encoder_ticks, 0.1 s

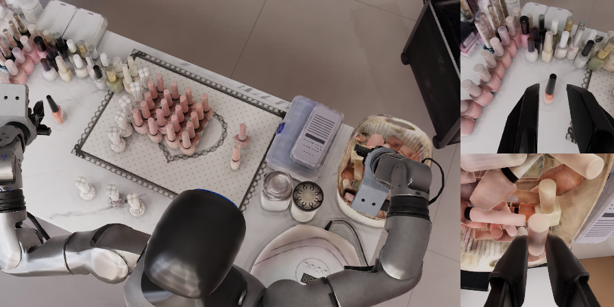R joints -92 -69 71 27 -58 -65 23, 361 -196 120, 37 14 -92, -6 99 13, 14. L joints 27 63 66 -4 -63 58 -13, 210 442 166, 78 27 -56, 33 -95 0, 22. Camera -163 -116 1320, 34 14 -93, 38 -93 0
999,1266,2859,2354,1389,1303,2312,14,2350,2767,2798,2003,1328,2713,1904,22

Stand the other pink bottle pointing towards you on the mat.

994,1256,2849,2345,1399,1310,2311,0,2350,2767,2798,2003,1328,2713,1904,23
